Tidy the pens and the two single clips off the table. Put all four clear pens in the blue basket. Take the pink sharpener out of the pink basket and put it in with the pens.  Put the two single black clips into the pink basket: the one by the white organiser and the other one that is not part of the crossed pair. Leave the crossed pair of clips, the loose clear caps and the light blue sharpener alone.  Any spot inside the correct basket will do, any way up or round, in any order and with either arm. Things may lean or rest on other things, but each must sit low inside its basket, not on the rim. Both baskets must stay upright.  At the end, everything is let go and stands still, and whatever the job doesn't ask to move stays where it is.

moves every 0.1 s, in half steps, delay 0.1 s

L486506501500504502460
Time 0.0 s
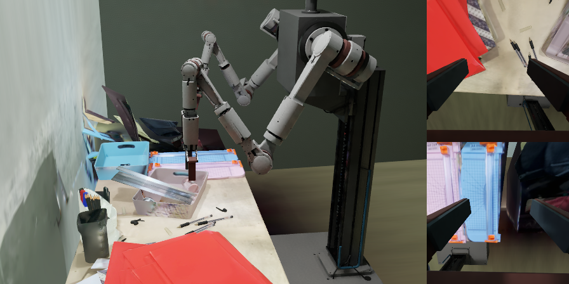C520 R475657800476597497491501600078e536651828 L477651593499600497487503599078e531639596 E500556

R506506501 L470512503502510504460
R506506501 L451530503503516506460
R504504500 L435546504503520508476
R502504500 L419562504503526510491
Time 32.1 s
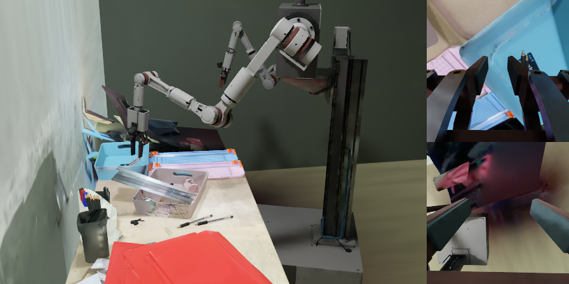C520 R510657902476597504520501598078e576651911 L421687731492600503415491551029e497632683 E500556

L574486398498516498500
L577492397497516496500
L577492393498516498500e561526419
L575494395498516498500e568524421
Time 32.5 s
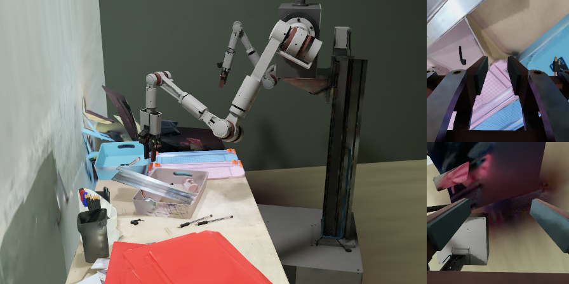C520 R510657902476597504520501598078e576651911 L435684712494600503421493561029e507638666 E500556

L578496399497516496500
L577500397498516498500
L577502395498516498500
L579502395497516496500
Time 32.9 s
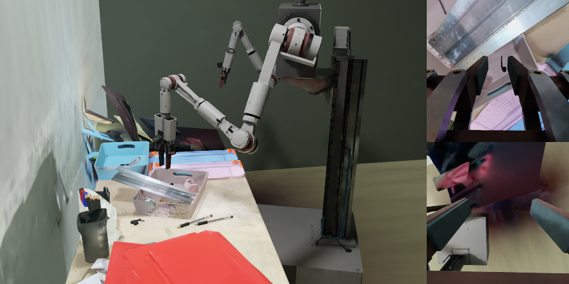C520 R510657902476597504520501598078e576651911 L452683691495600503430495572029e522641648 E500556

L581506394497516496500e590500431
L577508395498516498500e596498440
L577508397500514498500
L581512396497516496500
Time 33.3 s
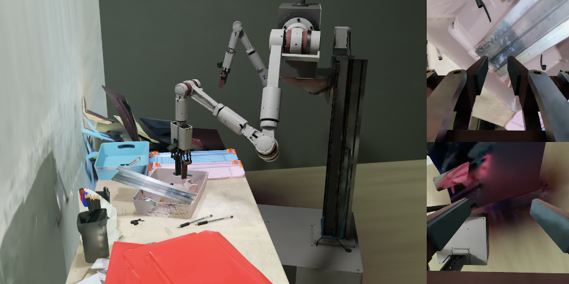C520 R510657902476597504520501598078e576651911 L470684666498600503442497582029e543643637 E500556

L579514397497516496500
L576522408502512500500
L576526408502510500500
L567536418498512498500
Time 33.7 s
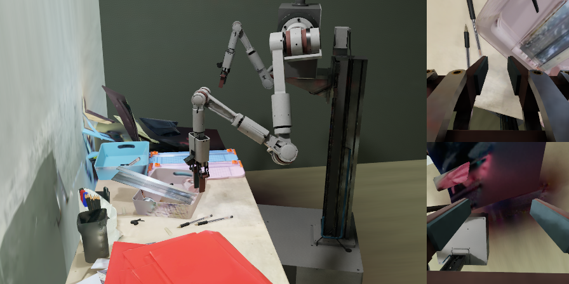C520 R510657902476597504520501598078e576651911 L487688645500600502454498589029e562650644 E500556

L561542425496510499500
L542552453498506498500e557504509
L520558480e536512526
L507544497
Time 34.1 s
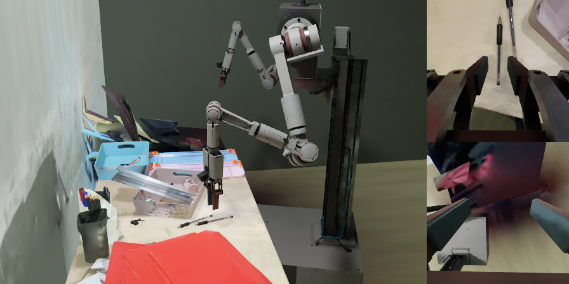C520 R510657902476597504520501598078e576651911 L495697633500600500459500591029e575650642 E500556

L504530499
L502514500
hold
hold
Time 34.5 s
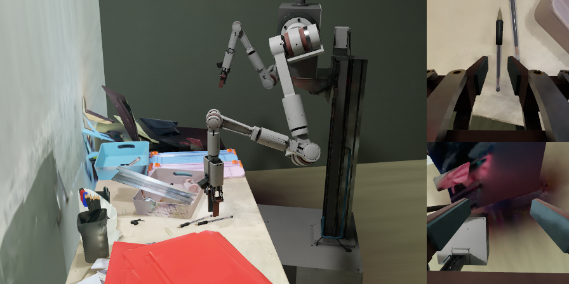C520 R510657902476597504520501598078e576651911 L495702634500600500459500591029e577651644 E500556

hold
L493508497498502500491
L487518496498502500491
L489522498500502500494
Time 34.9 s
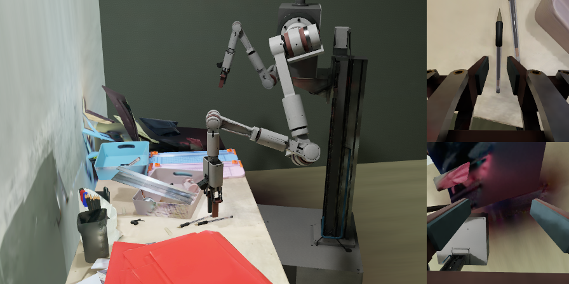C520 R510657902476597504520501598078e576651911 L495704633500600499460500592024e577651644 E500556

L493524497
L498520498e500510518
L500516500e498512521
L498514502
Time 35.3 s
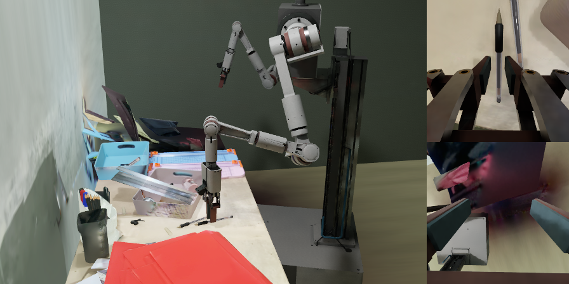C520 R510657902476597504520501598078e576651911 L494708633500600499461501592021e576652646 E500556

L500512500
L500506500
hold
hold
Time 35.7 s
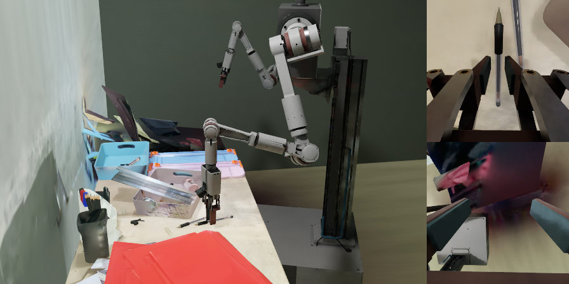C520 R510657902476597504520501598078e576651911 L493710633500600499461501592021e576652647 E500556

hold
L500502500500500500485
L500502500500500500485
L500500500500500500492
hold
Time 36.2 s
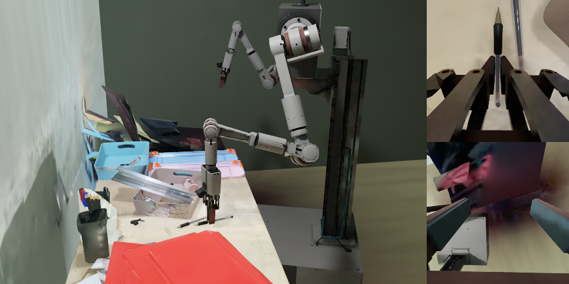C520 R510657902476597504520501598078e576651911 L493710633500600499461501592007e576652647 E500556

hold
hold
hold
hold
hold
L500500500500500500505
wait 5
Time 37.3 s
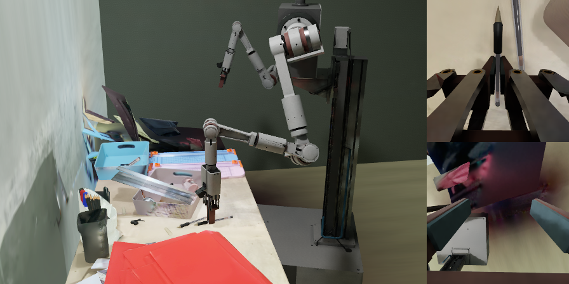C520 R510657902476597504520501598078e576651911 L493710633500600499461501592006e576652647 E500556

hold
hold
hold
hold
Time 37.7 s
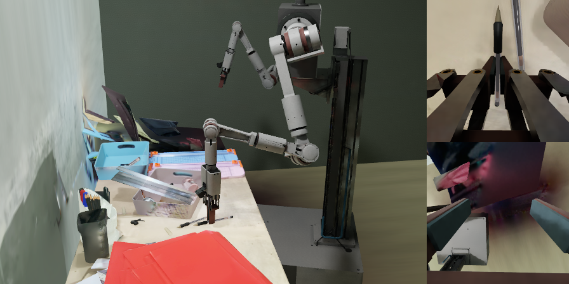C520 R510657902476597504520501598078e576651911 L493710633500600499461501592005e576652647 E500556

hold
hold
hold
hold
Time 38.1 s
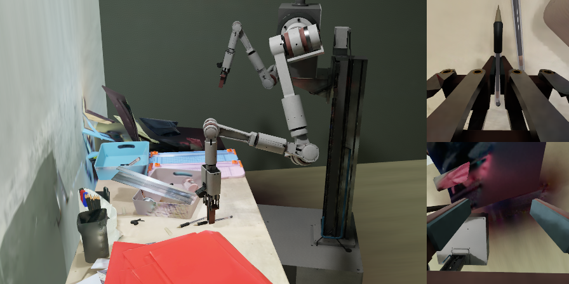C520 R510657902476597504520501598078e576651911 L493710633500600499461501592005e576652647 E500556

hold
hold
hold
hold
hold
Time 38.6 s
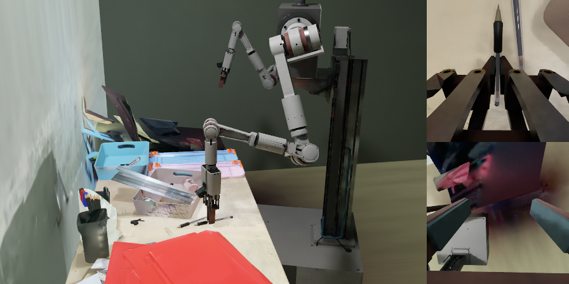C520 R510657902476597504520501598078e576651911 L493710633500600499461501592005e576652647 E500556

hold
hold
hold
hold
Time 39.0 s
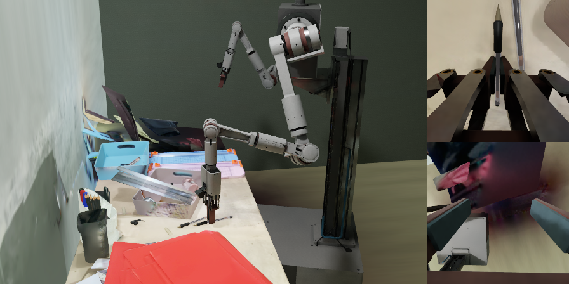C520 R510657902476597504520501598078e576651911 L493710633500600499461501592005e576652647 E500556

hold
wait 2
L500484500
L500466500
L498438502502500498500
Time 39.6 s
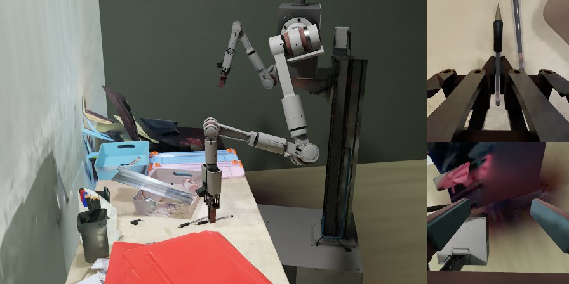C520 R510657902476597504520501598078e576651911 L494708633501600499461501592005e575652647 E500556

L496416503503500495500
L475402519504496499500e424502507
L460394536504492501500e400506521
L437410563503486504500
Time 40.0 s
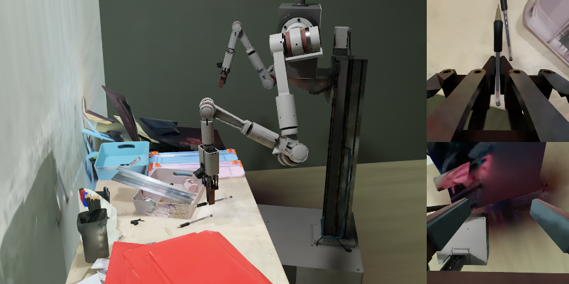C520 R510657902476597504520501598078e576651911 L491687637504600502458499591005e561652647 E500556

L422430578501482504500
L418452589503482504500
L412466594503482507500
L413478598501482506500e415502586
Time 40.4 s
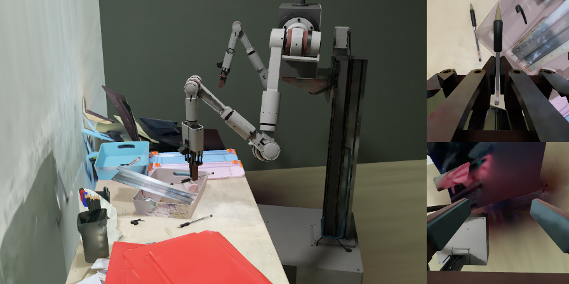C520 R510657902476597504520501598078e576651911 L476676653501600504446497584005e542652655 E500556

L416484600501482506500e420498593
L414488602503482506500
L414490600503480506500
L416494600503480506500
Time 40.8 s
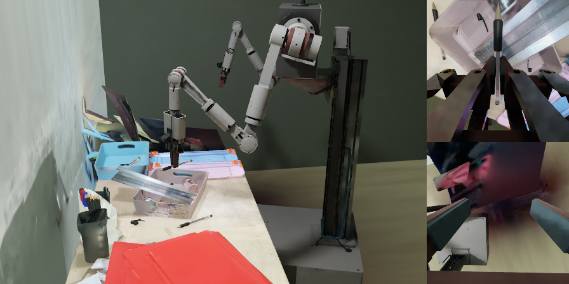C520 R510657902476597504520501598078e576651911 L458673674496600504433494574005e526651672 E500556

L418496600503482506500
L417498598501480506500
L418500600501480506500e455474584
L418502600503482506500e459470583
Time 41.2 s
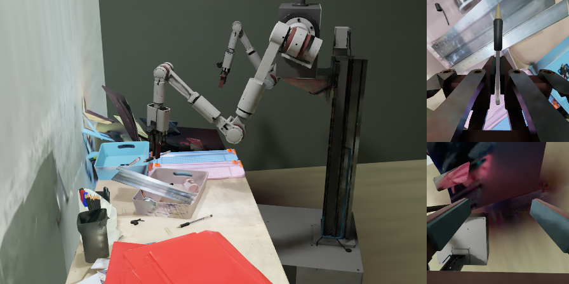C520 R510657902476597504520501598078e576651911 L440673694491599504423490562005e515647688 E500556

L418504600505480503500
L418508600505480503500
L418510600503482506500
L419518597503482506500
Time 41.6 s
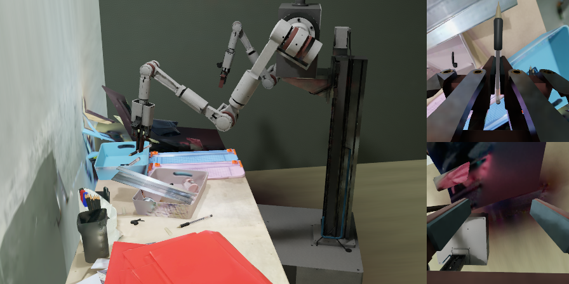C520 R510657902476597504520501598078e576651911 L421675715486599505414485549005e506639704 E500556

L421524595505480503500
L422538591505482503500
L425550586503484504500e461454520
L438566569503486504500e467460507
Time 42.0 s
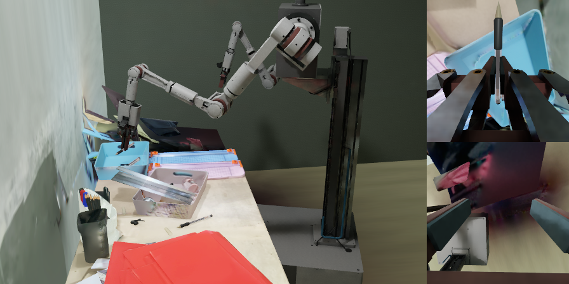C520 R510657902476597504520501598078e576651911 L403682736481598506408481535005e499630714 E500556

L451582550500492502500
L467578529
L482572514500498500500
L489554506
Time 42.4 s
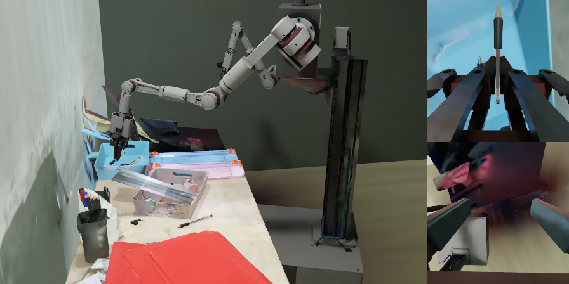C520 R510657902476597504520501598078e576651911 L393698745479598505407479530005e494623716 E500556

L496544503e487490488
L498534500e487492486
L497526496
L498514498
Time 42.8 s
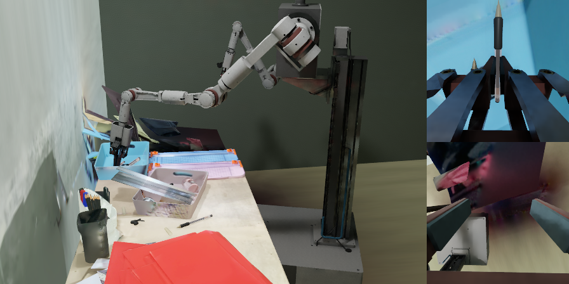C520 R510657902476597504520501598078e576651911 L392708747479598505407479529005e492622715 E500556

hold
hold
hold
hold
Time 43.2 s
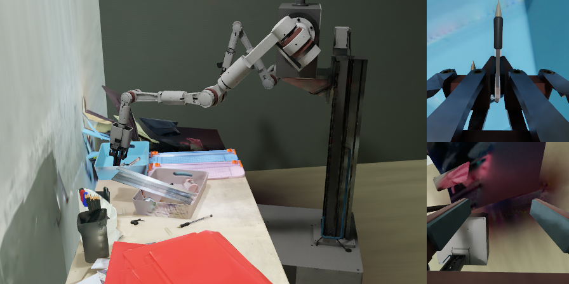C520 R510657902476597504520501598078e576651911 L392708747479598505407479529005e492621715 E500556

hold
hold
hold
hold
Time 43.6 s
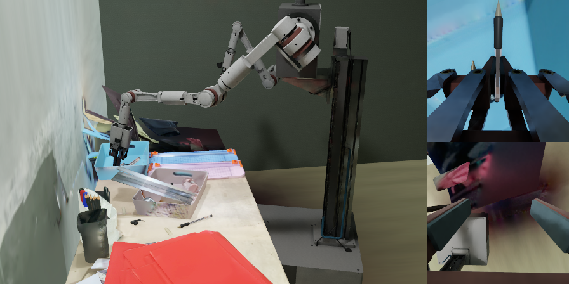C520 R510657902476597504520501598078e576651911 L392708747479598505407479529005e492621715 E500556

hold
hold
hold
hold
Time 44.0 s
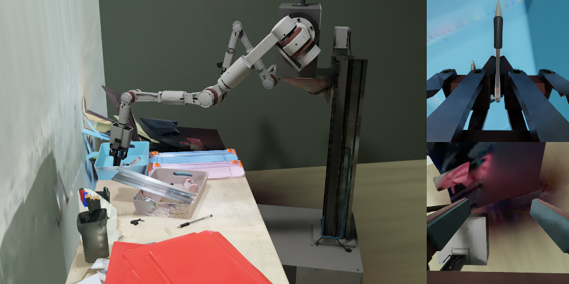C520 R510657902476597504520501598078e576651911 L392708747479598505407479529005e492621715 E500556

hold
hold
hold
hold
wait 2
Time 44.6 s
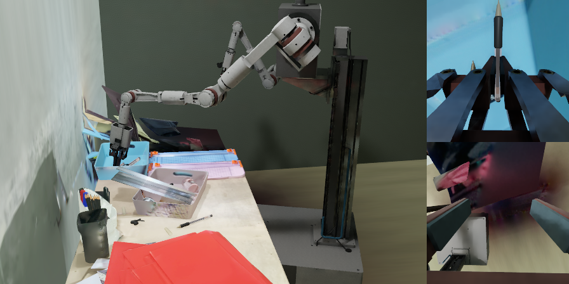C520 R510657902476597504520501598078e576651911 L392708747479598505407479529006e492621715 E500556

hold
L500500500500500500490
hold
L500500500500500500514
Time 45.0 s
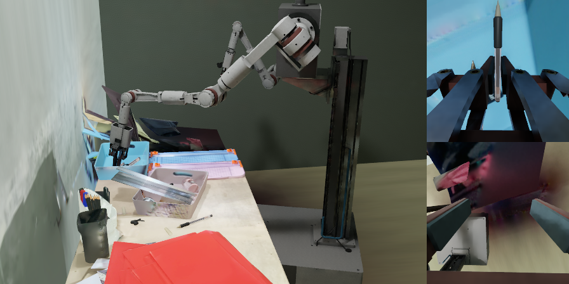C520 R510657902476597504520501598078e576651911 L392708747479598505407479529009e492621715 E500556

L500498500500500500514
L504482499500500500512
L505468497
L514448487500502498500
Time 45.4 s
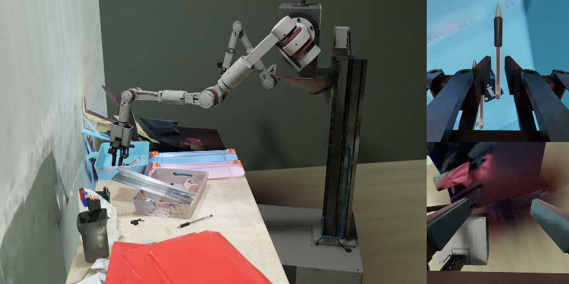C520 R510657902476597504520501598078e576651911 L393706747480598505407479529021e492622714 E500556

L524430477e510526469
L542426457502506498500e521542451
L561428435501512496500
L568442423501512494500
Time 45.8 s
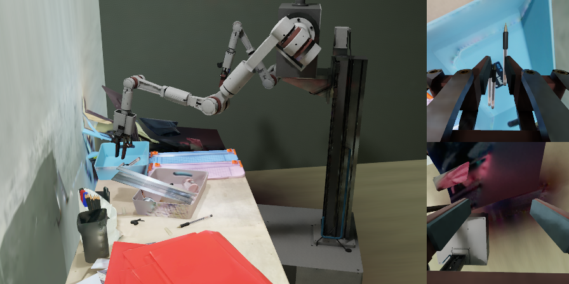C520 R510657902476597504520501598078e576651911 L400691740482598506408481533021e495628707 E500556

L577460413498514492500
L579476407498516492500
L579484407500514492500
L581490402500514492500
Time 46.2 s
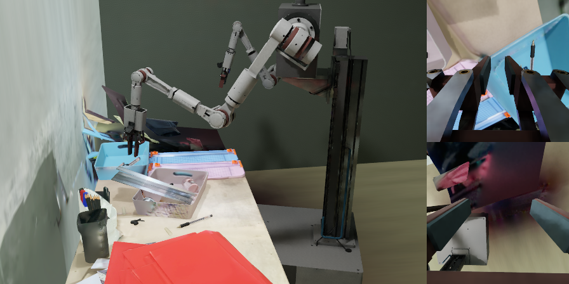C520 R510657902476597504520501598078e576651911 L419682719491599508411488545021e503638693 E500556

L576492401500516492500
L571494396500516492500
L569496395502514491500
L566500391502514491500
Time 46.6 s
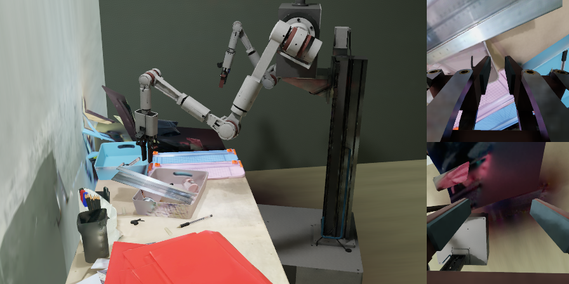C520 R510657902476597504520501598078e576651911 L434681700498600510417493555021e510643681 E500556

L561502388500516492500
L557504385500514492500
L552506384502514491500e532500437
L548510382502514491500e530496435
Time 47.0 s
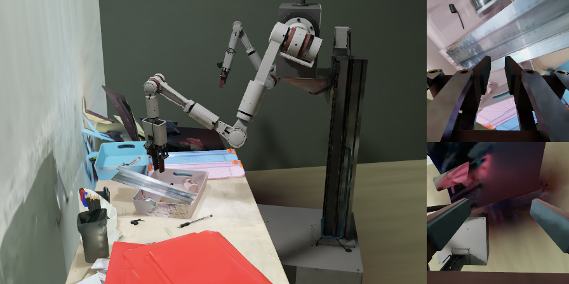C520 R510657902476597504520501598078e576651911 L448681673507599511425497566021e518644663 E500556

L544510381503514493500
L541514380502514491500
L539516378504514491500
L539520380505514493500
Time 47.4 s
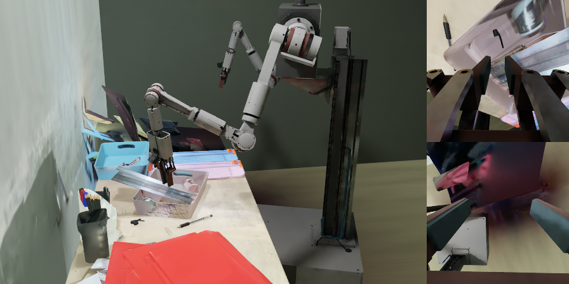C520 R510657902476597504520501598078e576651911 L457684648514598514434499575021e524641648 E500556

L541526380502512491500
L539536398502512491500
L536544415503510493500
L527548452e520502488
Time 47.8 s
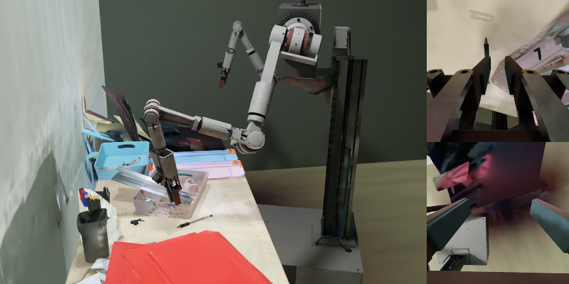C520 R510657902476597504520501598078e576651911 L464691628520597515441500581021e529637637 E500556

L519554482
L512544500
L509528504
L505514503
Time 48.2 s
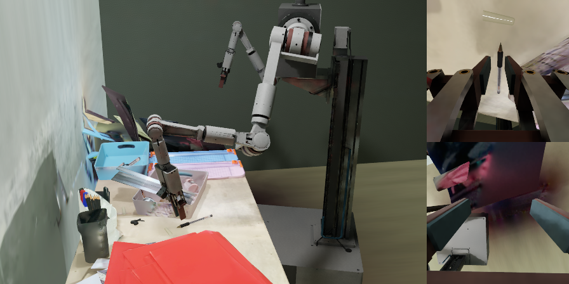C520 R510657902476597504520501598078e576651911 L468701624521597515441500581021e533638636 E500556

hold
hold
hold
L498510500500502500500
L494520503
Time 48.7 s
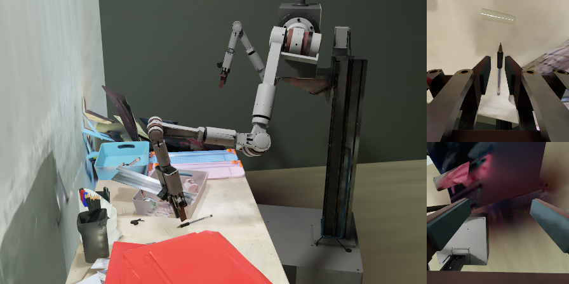C520 R510657902476597504520501598078e576651911 L468702624521597515442500581021e533638636 E500556

L497524505500504500500
L501526504
L503520504
L502516502
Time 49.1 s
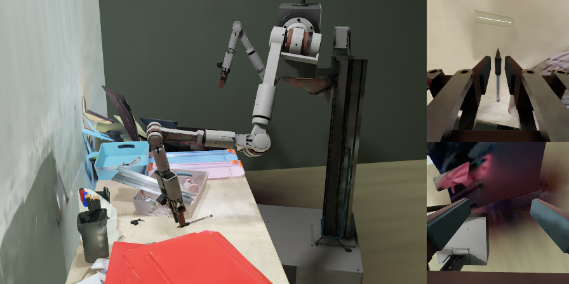C520 R510657902476597504520501598078e576651911 L467706625521597514443500582021e533639637 E500556

L502514502
L504512501
L502506502
hold
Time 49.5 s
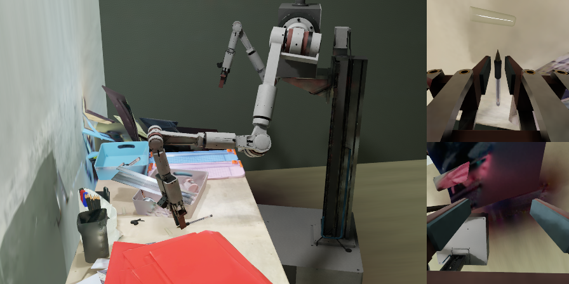C520 R510657902476597504520501598078e576651911 L468709625521597514443500582021e534640637 E500556

hold
hold
L500500500500500500485
L500500500500500500485
L500500500500500500491
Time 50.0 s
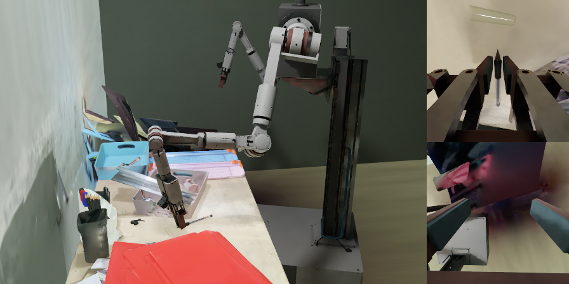C520 R510657902476597504520501598078e576651911 L468709625521597514443500582012e534640637 E500556

hold
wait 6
L501484494
L502468489
L502442481
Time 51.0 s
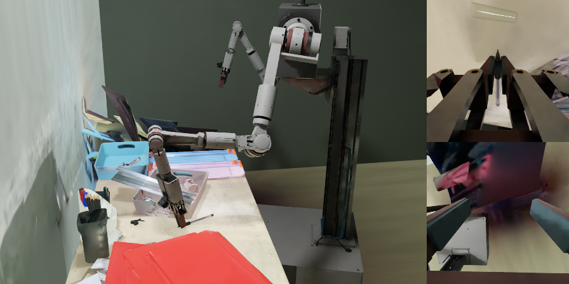C520 R510657902476597504520501598078e576651911 L469708625522596514443501582009e534639637 E500556

L503422473
L489402486500496502500
L478388504501492504500
L456406543500488508500
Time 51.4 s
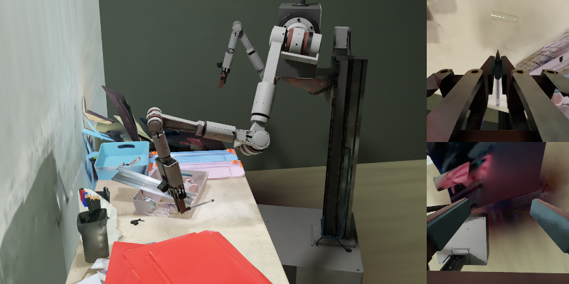C520 R510657902476597504520501598078e576651911 L469689622522596515442500581009e531635634 E500556

L438428577500486508500
L430452599504486509500
L429468606504484509500
L432478609503484507500
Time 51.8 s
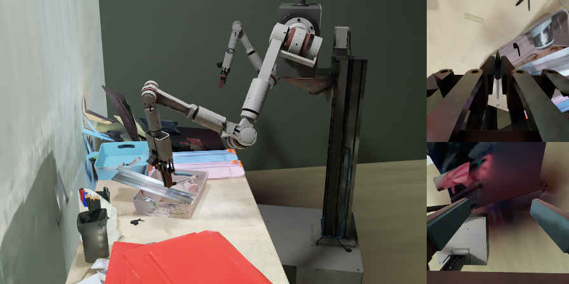C520 R510657902476597504520501598078e576651911 L454675640513597518431495572009e519635644 E500556

L430484609503486507500e451510581
L430490611503486507500e453508583
L430492613505484507500
L434496611505484507500
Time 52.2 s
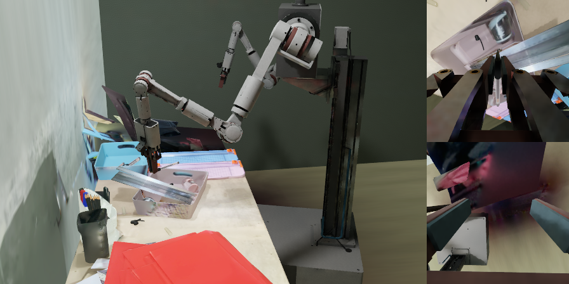C520 R510657902476597504520501598078e576651911 L439672664505598522423490563009e510636660 E500556

L434496611505484507500
L434500613505486507500
L432502613505486507500
L434504611505484505500
